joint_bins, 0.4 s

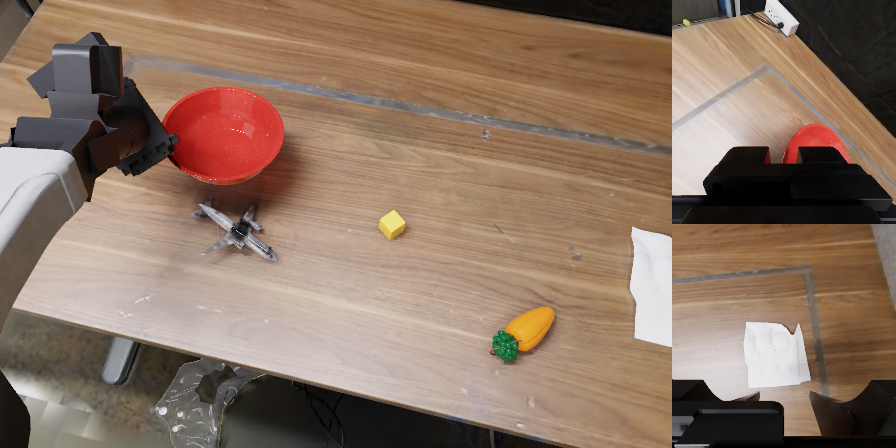R joints -23 127 118 -54 -9 -15, 468 -433 108, 48 -3 -88, -9 -100 -2, 74. L joints 9 117 99 -28 -2 -35, 533 313 121, 68 14 -72, 56 -74 38, 6. Camera 155 3 751, 45 10 -89, 22 -98 0

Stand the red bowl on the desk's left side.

148 112 105 129 146 164 255 149 126 123 127 142 142 0
